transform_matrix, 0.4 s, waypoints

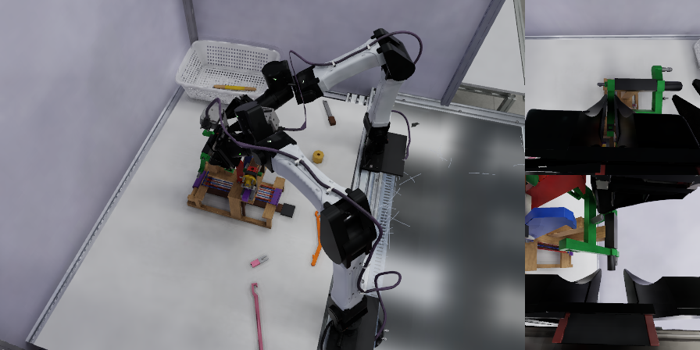R 436 -69 252, 61 76 -24, 39 -2 92, 40. L 435 51 242, 88 -2 -48, -2 -100 0, 12. Camera 126 621 1074, 16 -55 -82, -96 -28 -1
right matrix: -0.695 0.387 0.606 0.436 0.650 -0.020 0.759 -0.069 0.306 0.922 -0.238 0.252; gripper: 0.040
left matrix: 0.481 -0.025 0.876 0.435 -0.012 -1.000 -0.022 0.051 0.877 0.000 -0.481 0.242; gripper: 0.012

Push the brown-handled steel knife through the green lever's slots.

right matrix: -0.697 0.385 0.605 0.432 0.654 -0.005 0.756 -0.073 0.294 0.923 -0.249 0.250
left matrix: 0.481 -0.025 0.876 0.435 -0.012 -1.000 -0.022 0.050 0.876 0.000 -0.482 0.243; gripper: 0.000
